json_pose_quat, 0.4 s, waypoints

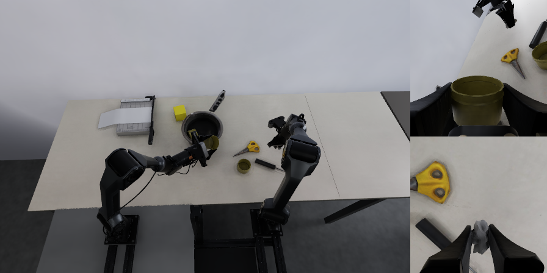R 341 -414 74, 11 8 -99, 39 -92 -3, 22. L 320 -86 153, 55 -80 -24, -67 -25 -70, 61. Camera -191 -31 1031, 53 -3 -85, -5 -100 0
{"right": {"position": [0.341, -0.414, 0.074], "rotation": [0.030, -0.978, -0.195, -0.061], "gripper": 0.022}, "left": {"position": [0.320, -0.086, 0.153], "rotation": [0.050, 0.499, -0.609, 0.614], "gripper": 0.061}}

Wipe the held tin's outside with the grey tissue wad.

{"right": {"position": [0.326, -0.357, 0.118], "rotation": [0.120, -0.986, -0.046, -0.109], "gripper": 0.000}, "left": {"rotation": [0.051, 0.497, -0.608, 0.617], "gripper": 0.021}}
